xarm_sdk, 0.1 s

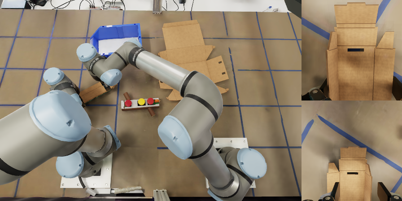R 412 298 79, -1 0 -100, -85 -53 1, 60. L 340 449 19, 0 0 -100, 85 52 0, 87. Camera 28 52 959, 31 -1 -95, 0 -100 1
right.set_servo_cartesian([412.4, 297.9, 79.1, 179.3, 0.1, -58.2])
right.set_gripper_position(586)
left.set_servo_cartesian([340.0, 449.0, 18.6, -179.8, -0.1, 121.3])
left.set_gripper_position(847)

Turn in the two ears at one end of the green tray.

right.set_servo_cartesian([427.1, 291.2, 85.5, 179.7, 0.3, -57.7])
right.set_gripper_position(639)
left.set_servo_cartesian([340.0, 449.0, 32.0, -179.8, -0.1, 121.7])
left.set_gripper_position(607)
